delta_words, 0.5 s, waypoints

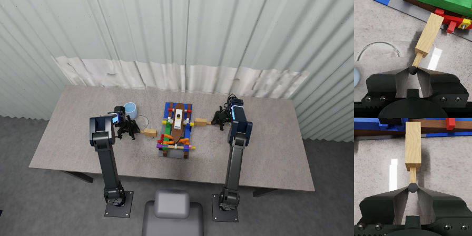R 236 1111 565, -50 86 1, 10 5 99, 16. L -245 1109 507, 44 89 11, 31 -4 -95, 16. Camera 1173, 0 88 47, 100 0 0

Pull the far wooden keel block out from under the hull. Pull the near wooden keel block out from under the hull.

R right 13 down 19 away 1 tipaway 3 ccw 1 tipright 1 close 16 L left 14 down 17 away 5 tipaway 3 cw 1 tipright 2 close 16
